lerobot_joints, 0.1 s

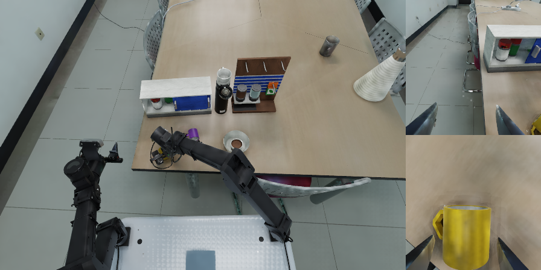R joints 54 135 114 -44 2 23, 332 140 29, 25 31 -92, 52 -84 -14, 65. L joints 22 49 23 10 26 8, 313 347 179, 96 -8 -26, -8 -100 0, 63. Camera -88 -31 921, 50 0 -87, -3 -100 -2
{"right_j1.pos": 53.6, "right_j2.pos": 135.4, "right_j3.pos": 114.1, "right_j4.pos": -44.3, "right_j5.pos": 2.2, "right_j6.pos": 22.7, "right_grip.pos": 74, "left_j1.pos": 22.1, "left_j2.pos": 48.8, "left_j3.pos": 23.5, "left_j4.pos": 9.6, "left_j5.pos": 26.3, "left_j6.pos": 7.6, "left_grip.pos": 72}

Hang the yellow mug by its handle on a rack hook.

{"right_j1.pos": 53.6, "right_j2.pos": 135.4, "right_j3.pos": 114.0, "right_j4.pos": -44.2, "right_j5.pos": 2.1, "right_j6.pos": 22.3, "right_grip.pos": 69, "left_j1.pos": 22.1, "left_j2.pos": 48.8, "left_j3.pos": 23.5, "left_j4.pos": 9.6, "left_j5.pos": 26.3, "left_j6.pos": 7.6, "left_grip.pos": 73}
